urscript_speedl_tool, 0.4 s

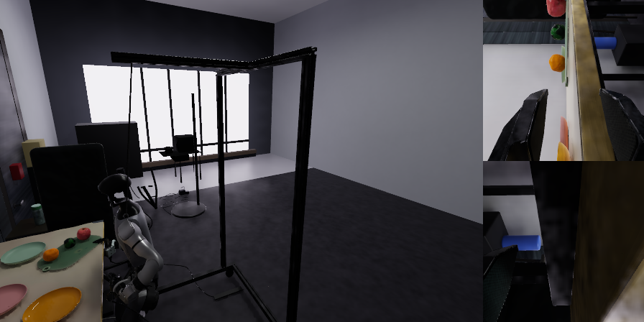R -880 884 1257, -95 1 -31, -1 -100 0, 82. L -632 843 965, -79 0 62, 0 100 1, 40. Camera 850, 0 26 97, 100 0 0

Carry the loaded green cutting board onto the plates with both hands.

speedl(in_tool([-0.033, 0.001, -0.052, -0.02, 0.01, 0.02]), a=5) # right
rq_move(0) # right
speedl(in_tool([0.000, 0.000, 0.000, 0.00, 0.00, 0.00]), a=5) # left
rq_move(134) # left
